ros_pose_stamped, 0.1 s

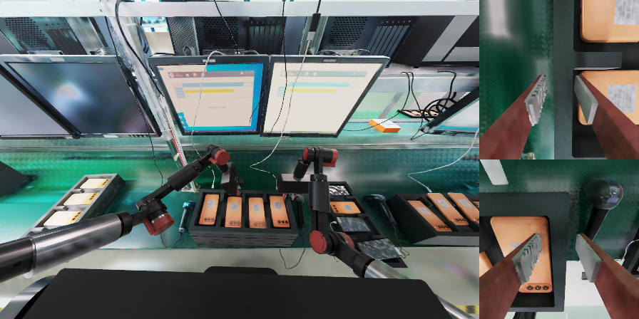R 488 -240 179, 1 0 -100, -1 -100 0, 39. L 529 18 169, -1 -35 -94, -100 0 1, 32. Base. Head 0 41. Camera 108 -3 789, 73 2 -68, 3 -100 -1
right_pose: {position: {x: 0.4878, y: -0.2398, z: 0.1792}, orientation: {x: 1.000, y: -0.007, z: 0.003, w: 0.001}}
right_gripper: {position: 0.0387}
left_pose: {position: {x: 0.5294, y: 0.0181, z: 0.1693}, orientation: {x: 0.696, y: -0.697, z: 0.121, w: 0.128}}
left_gripper: {position: 0.0315}
base: {forward: 0.0000, left: 0.0000, turn_left: 0.000}
head: {pan: 0.000, tilt: 0.720}

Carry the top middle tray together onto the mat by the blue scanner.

right_pose: {position: {x: 0.4879, y: -0.2398, z: 0.1765}, orientation: {x: 1.000, y: -0.007, z: 0.004, w: 0.001}}
right_gripper: {position: 0.0381}
left_pose: {position: {x: 0.5294, y: 0.0181, z: 0.1666}, orientation: {x: 0.696, y: -0.696, z: 0.121, w: 0.127}}
left_gripper: {position: 0.0304}
base: {forward: -0.0001, left: -0.0001, turn_left: 0.000}
